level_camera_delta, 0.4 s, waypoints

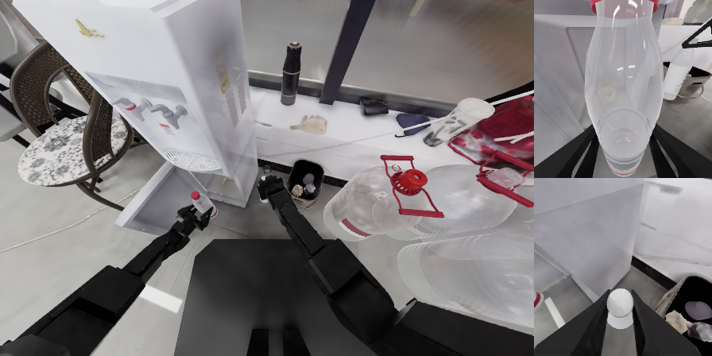R -14 569 320, -34 52 79, 92 -1 40, 30. L -279 644 224, 45 19 87, 89 -1 -45, 60. Base. Camera 893, 0 87 50, 100 0 0

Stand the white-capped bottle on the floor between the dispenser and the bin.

R500522502501501501470 L502523499500501500460 B500500500
